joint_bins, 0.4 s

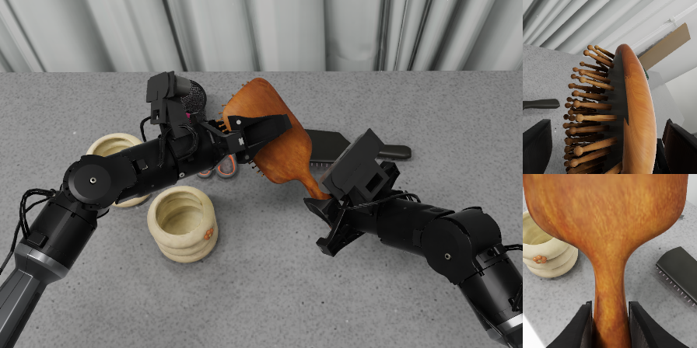R joints 24 77 -76 27 48 -38, 319 -79 210, 49 59 -64, 77 -63 0, 24. L joints -25 89 -89 -64 37 16, 377 4 293, 50 -83 -24, -45 -49 75, 73. Camera -1 -4 861, 48 1 -88, 0 -100 -1

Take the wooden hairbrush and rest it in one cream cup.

128 128 128 128 128 128 0 128 129 127 129 128 127 0
